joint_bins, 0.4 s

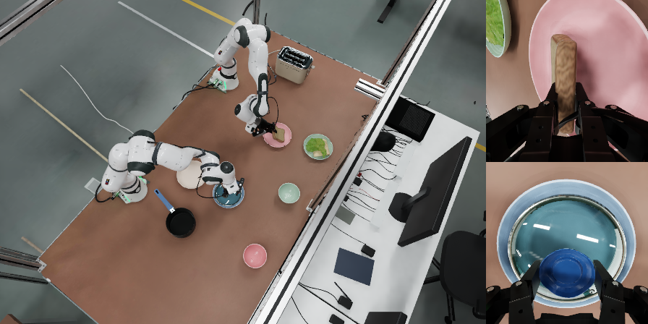R joints 20 24 12 -119 -7 142 20, 500 -219 65, -1 0 -100, 28 -96 0, 63. L joints 1 27 -38 -132 94 125 -52, 517 309 60, 60 37 -71, -60 -37 -71, 18. Camera 926 -750 1895, -23 37 -90, 84 55 2

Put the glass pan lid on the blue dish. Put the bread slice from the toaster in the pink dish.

128 128 128 128 128 128 128 66 128 128 128 128 128 128 128 0
